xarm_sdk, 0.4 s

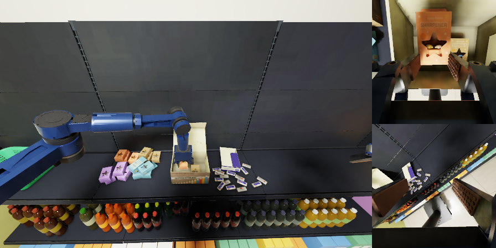R 246 -509 373, 55 -1 -83, -52 -78 -34, 75. L 495 12 93, 28 0 -96, 0 -100 0, 44. Base. Camera 14 -2 668, 85 0 -53, 0 -100 0
right.set_servo_cartesian([245.6, -508.9, 372.8, -157.9, -26.0, -43.8])
right.set_gripper_position(850)
left.set_servo_cartesian([495.2, 12.4, 93.0, -179.8, -16.5, -0.2])
left.set_gripper_position(501)
base.move(0.0, 0.0, 0.0)

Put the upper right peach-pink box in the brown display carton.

right.set_servo_cartesian([245.5, -509.0, 372.8, -157.9, -26.0, -43.9])
left.set_servo_cartesian([495.5, 12.3, 73.9, -179.8, -16.5, -0.2])
left.set_gripper_position(456)
